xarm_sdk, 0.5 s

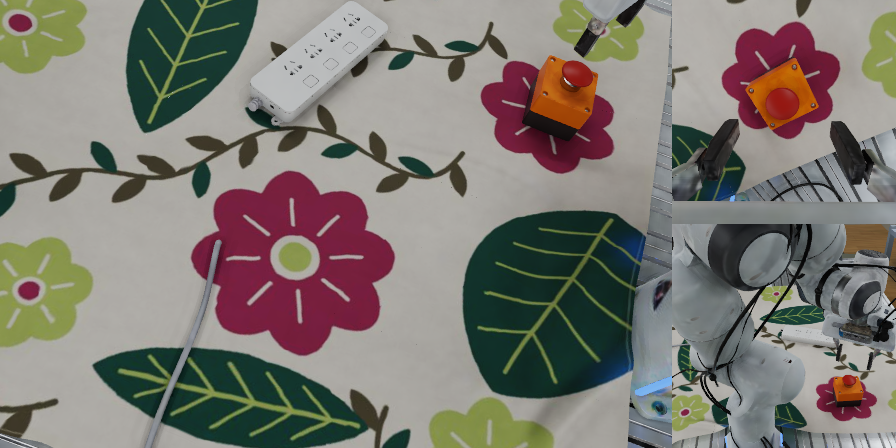R 187 -295 159, 0 1 -100, -47 -88 -1, 79. Camera 390 436 729, 2 -51 -86, -93 -32 17
arm.set_servo_cartesian([186.7, -295.4, 159.2, -179.6, 0.1, -28.0])
arm.set_gripper_position(846)

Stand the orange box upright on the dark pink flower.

arm.set_servo_cartesian([185.2, -292.6, 160.3, -180.1, 0.1, -28.3])
arm.set_gripper_position(845)
